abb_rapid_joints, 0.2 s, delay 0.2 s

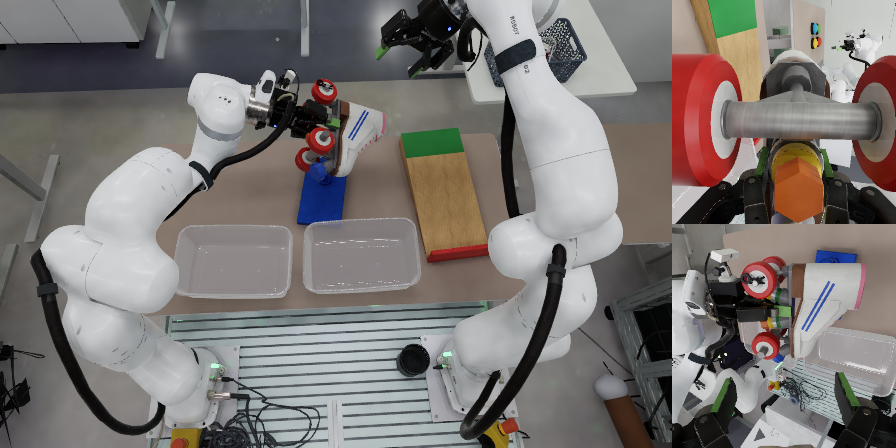R joints 2 6 10 -61 33 78 25, 517 -151 547, 0 56 -83, 0 -83 -56, 88. L joints -40 4 18 -108 -75 113 23, 524 -22 341, -7 -92 -38, -12 -37 92, 45. Camera -146 5 1179, 43 -3 -90, -5 -100 1
T_ROB_R: MoveAbsJ [2.2,6.4,9.7,-61.1,33.3,77.8,24.6], vmax, fine, tool0;
T_ROB_R: g_MoveTo 87.6;
T_ROB_L: MoveAbsJ [-40.1,3.9,18.4,-107.6,-75.3,112.8,23.4], vmax, fine, tool0;
T_ROB_L: g_MoveTo 45.3;

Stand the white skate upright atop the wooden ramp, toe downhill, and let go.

T_ROB_R: MoveAbsJ [2.1,6.4,9.9,-61.1,33.3,77.9,24.6], vmax, fine, tool0;
T_ROB_L: MoveAbsJ [-38.2,5.7,18.8,-112.3,-95.2,104.6,35.1], vmax, fine, tool0;
T_ROB_L: g_MoveTo 5.5;
